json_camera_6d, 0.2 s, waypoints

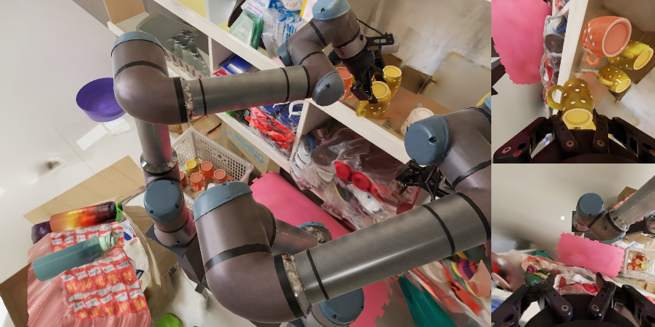R 420 86 725, -1 57 82, -88 -40 27, 88. L 385 -209 875, 63 51 58, 49 -85 21, 61. Camera 1723, 0 -57 -82
{"right": {"position": [0.420, 0.086, 0.725], "rotation": [-0.480, 0.722, -0.498, -0.877, -0.399, 0.268], "gripper": 0.088}, "left": {"position": [0.385, -0.209, 0.875], "rotation": [-0.596, -0.151, 0.788, 0.492, -0.845, 0.210], "gripper": 0.061}}

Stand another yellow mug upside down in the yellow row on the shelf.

{"right": {"position": [0.420, 0.086, 0.725], "rotation": [-0.480, 0.722, -0.498, -0.877, -0.399, 0.268], "gripper": 0.088}, "left": {"position": [0.479, -0.253, 0.889], "rotation": [-0.617, -0.003, 0.787, 0.341, -0.902, 0.265], "gripper": 0.020}}
